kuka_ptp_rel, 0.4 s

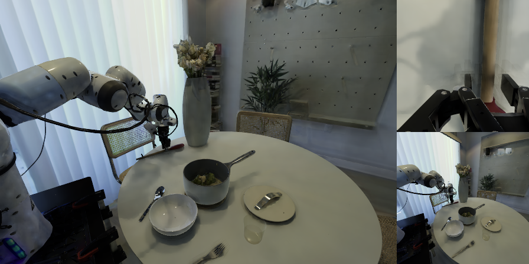R joints 24 72 15 -60 -19 131 44, 633 419 24, 1 0 -100, 6 100 0, 38. Camera 190 -574 603, 53 75 -40, 81 -58 -1

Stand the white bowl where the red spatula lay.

PTP_REL {A1 -2.09, A2 -11.88, A3 -0.02, A4 -12.64, A5 0.45, A6 -0.06, A7 0.09}
GRIP(38.4)
